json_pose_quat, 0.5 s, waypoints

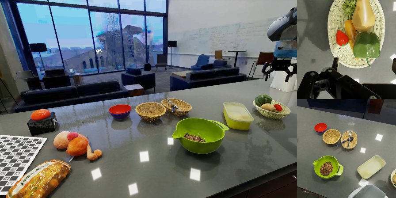R 519 -372 197, 0 0 -100, 72 69 0, 87. Camera 3 588 416, 89 -31 -35, -34 -94 -4
{"arm": {"position": [0.519, -0.372, 0.197], "rotation": [0.001, 0.391, 0.920, -0.002], "gripper": 0.087}}

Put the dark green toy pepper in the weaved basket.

{"arm": {"position": [0.520, -0.370, 0.199], "rotation": [0.002, 0.389, 0.921, -0.001]}}
